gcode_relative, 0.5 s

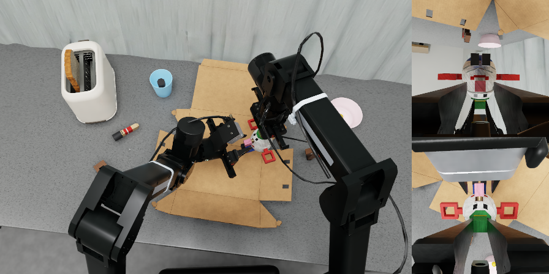R 388 -106 226, -4 1 -100, 96 28 -4, 18. L 373 -65 187, 28 -89 -35, 95 32 -5, 37. Camera 60 52 956, 40 -2 -92, -2 -100 1

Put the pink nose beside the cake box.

T1 G91 G1 X0.0 Y0.0 Z0.0 A0.0 B0.0 C0.0 S0.0
T2 G91 G1 X0.4 Y-1.9 Z0.6 A0.5 B0.5 C0.3 S0.0
